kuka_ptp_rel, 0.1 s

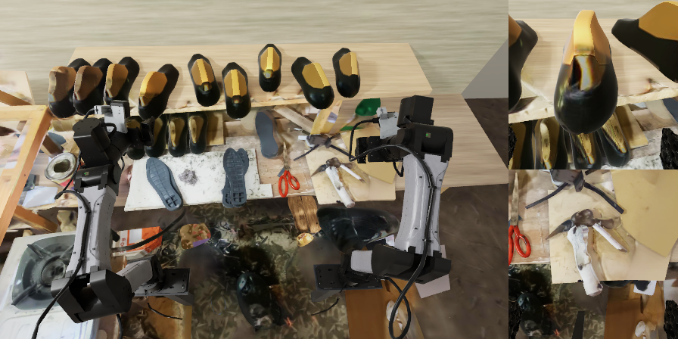R joints -13 77 100 -84 -6 -12, 275 -351 311, 49 0 -87, 1 -100 1, 94. L joints 10 65 64 -14 20 4, 383 320 347, 95 -18 -25, -18 -98 2, 94. Camera -162 -3 952, 52 -1 -85, -3 -100 0

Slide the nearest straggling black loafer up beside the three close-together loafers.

L: PTP_REL {A1 -0.62, A2 1.22, A3 -1.04, A4 2.11, A5 -0.91, A6 -0.25}
